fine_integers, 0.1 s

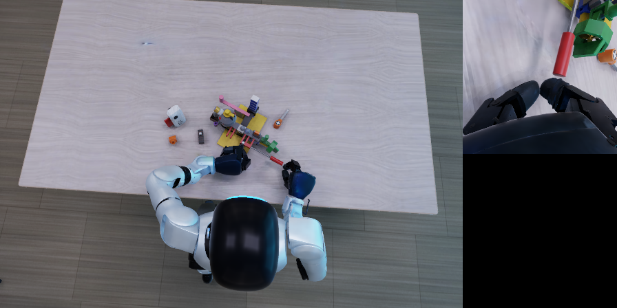R 207 -162 29, 54 32 -78, 84 -18 51, 0, tips -14 88 123, -12 94 122, -51 51 54. L 270 4 44, 82 -34 -46, -39 -92 -1, 19, tips 1 69 126, 2 94 130, 43 43 56. Camera 31 27 996, 23 1 -97, 3 -100 0
20657,-16195,2854,20942,19222,9758,0,-1360,8780,12256,-1233,9377,12156,-5129,5091,5351,27028,392,4394,24751,-5075,15011,1857,148,6889,12564,222,9390,13002,4275,4252,5643

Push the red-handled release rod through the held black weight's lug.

20948,-16106,2640,20957,19252,9660,0,-1359,8791,12250,-1234,9380,12157,-5127,5091,5340,27028,392,4392,24753,-5074,15011,0,145,6910,12556,224,9401,13006,4274,4254,5634
